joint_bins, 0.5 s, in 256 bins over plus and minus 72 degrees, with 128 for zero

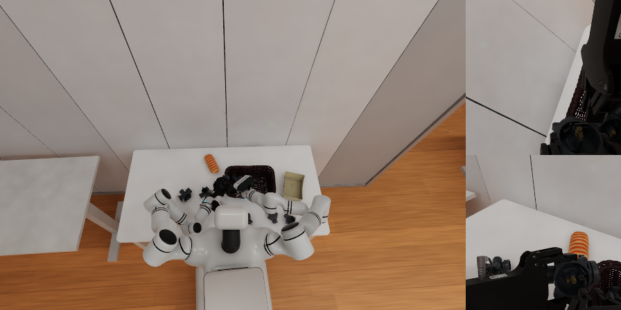R joints 32 87 -144 -116 6 46 59, 376 -23 181, 60 51 -62, 62 -79 -5, 12. L joints -60 -100 16 -102 37 84 105, 391 20 172, 83 -45 -33, -50 -36 -79, 54. Camera -190 -2 1444, 51 -3 -86, -5 -100 0

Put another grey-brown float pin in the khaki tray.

131 131 128 135 128 125 128 45 128 128 128 128 128 128 128 52
